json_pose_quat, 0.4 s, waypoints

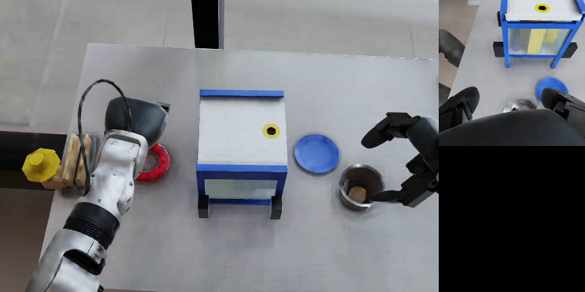R 329 -194 133, -1 75 -66, 100 1 -1, 69, tips -20 43 130, -22 123 124, -50 42 52. L 401 124 39, 6 13 -99, 92 -38 0, 93, tips 4 21 121, 6 131 125, 41 35 57. Camera 6 4 773, 49 1 -87, 1 -100 -1
{"right": {"position": [0.329, -0.194, 0.133], "rotation": [0.294, -0.643, -0.647, -0.287], "gripper": 0.069, "thumb": [-0.020, 0.043, 0.130], "index": [-0.022, 0.123, 0.124], "middle": [-0.050, 0.042, 0.052]}, "left": {"position": [0.401, 0.124, 0.039], "rotation": [0.038, -0.829, -0.554, -0.059], "gripper": 0.093, "thumb": [0.004, 0.021, 0.121], "index": [0.006, 0.131, 0.125], "middle": [0.041, 0.035, 0.057]}}

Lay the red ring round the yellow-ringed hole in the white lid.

{"right": {"position": [0.330, -0.193, 0.133], "rotation": [0.294, -0.643, -0.647, -0.284], "gripper": 0.075, "thumb": [-0.020, 0.044, 0.130], "index": [-0.022, 0.122, 0.124]}, "left": {"position": [0.400, 0.124, 0.010], "rotation": [0.044, -0.831, -0.552, -0.057], "gripper": 0.098, "thumb": [0.004, 0.022, 0.121]}}
